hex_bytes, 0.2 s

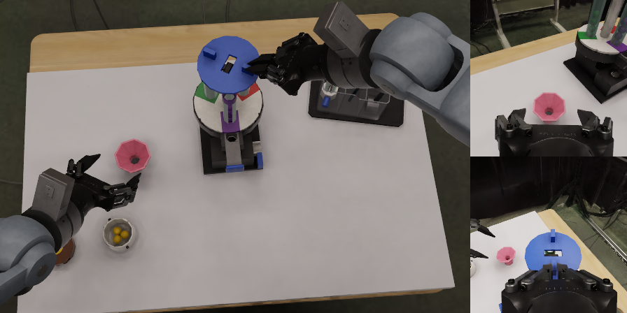R 25 871 442, -64 71 30, 42 -1 91, 8. L -207 1045 335, 30 71 64, 90 0 -43, 82. Camera 1147, 0 95 32, 100 0 0

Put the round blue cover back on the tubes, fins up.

7DA7F7817800800800FFF800800800800800800349
